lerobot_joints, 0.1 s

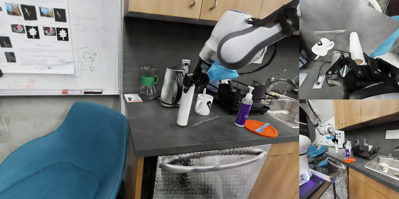R joints 8 -11 -4 -141 -9 155 14, 560 25 193, 42 -3 -91, 7 100 0, 50. Camera 105 572 410, 75 -54 -38, -55 -83 8
{"j1.pos": 7.5, "j2.pos": -11.5, "j3.pos": -4.4, "j4.pos": -140.6, "j5.pos": -8.8, "j6.pos": 154.8, "j7.pos": 14.0, "grip.pos": 57}

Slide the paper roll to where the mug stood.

{"j1.pos": 7.6, "j2.pos": -11.0, "j3.pos": -4.5, "j4.pos": -140.0, "j5.pos": -8.7, "j6.pos": 154.7, "j7.pos": 13.8, "grip.pos": 47}
